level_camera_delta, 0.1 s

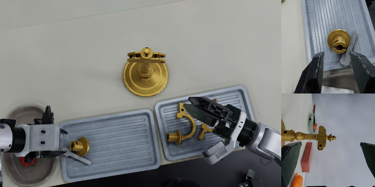R 101 677 137, -89 -1 45, -1 -100 -5, 82. L -171 758 69, 64 76 3, 2 2 -100, 35. Camera 822, 0 97 23, 100 0 0

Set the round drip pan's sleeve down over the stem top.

R501501501499501500500 L498501495497504502501
